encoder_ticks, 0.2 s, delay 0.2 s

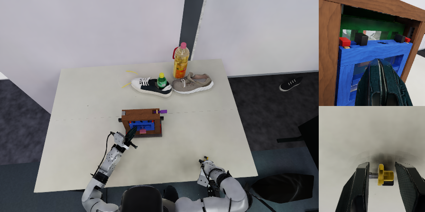R joints -67 -101 103 -18 -46 -15 29, 212 -301 16, 28 -14 -95, 41 91 -2, 27. L joints -28 41 -30 1 -56 -8 -11, 380 60 160, 78 -61 15, -63 -76 17, 0. Camera 36 -40 1035, 47 -3 -88, -5 -100 1
1281,898,3221,1838,1528,1876,2379,27,1729,2516,1703,2063,1414,1960,1920,0

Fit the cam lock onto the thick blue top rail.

1284,896,3224,1831,1521,1892,2378,0,1729,2516,1703,2063,1414,1960,1920,0
